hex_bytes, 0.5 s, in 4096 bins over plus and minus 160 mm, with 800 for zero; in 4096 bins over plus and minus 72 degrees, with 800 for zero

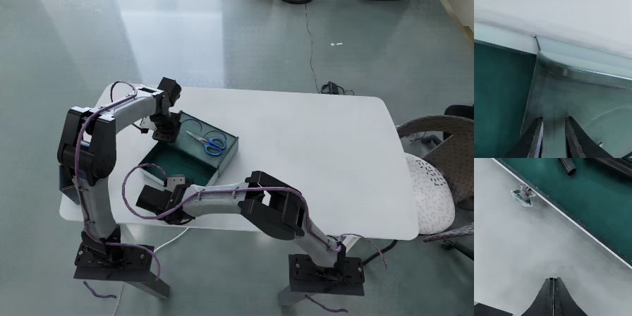R -179 878 341, -22 89 40, 97 18 13, 0. L -201 834 574, 6 99 15, 24 -16 96, 16. Camera 918, 2 86 51, 100 -2 0

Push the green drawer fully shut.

7FD800803800800800FFF8098037FD800800800D47
